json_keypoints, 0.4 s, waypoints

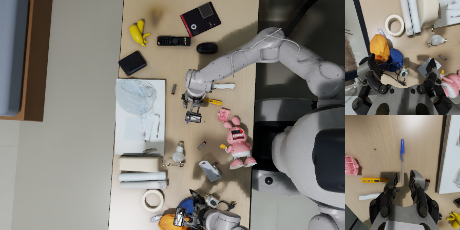R 441 -190 52, 6 32 -94, 99 -14 1, 31. L 451 246 194, 53 -8 -84, -16 -99 0, 121. Camera 531 -62 1486, 0 -5 -100, -100 -3 1
{"right": {"points": [433.4, -228.5, 165.7, 415.6, -186.2, 52.0, 465.7, -193.5, 52.7]}, "left": {"points": [386.8, 255.7, 295.4, 439.6, 176.6, 194.0, 461.5, 315.5, 194.5]}}

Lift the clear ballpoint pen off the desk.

{"right": {"points": [432.4, -229.5, 139.2, 413.9, -187.1, 25.7, 463.4, -194.3, 25.9]}}
